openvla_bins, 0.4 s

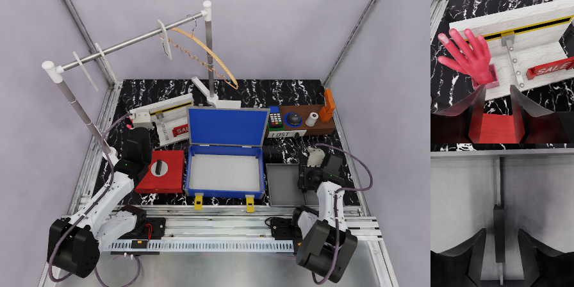R 372 164 970, 1 0 100, 100 2 -1, 40. L -257 -47 909, -11 -67 73, 99 -7 8, 30. Camera 947, 0 -50 -86

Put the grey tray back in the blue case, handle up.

129 128 128 128 129 128 0 128 128 128 128 128 128 90
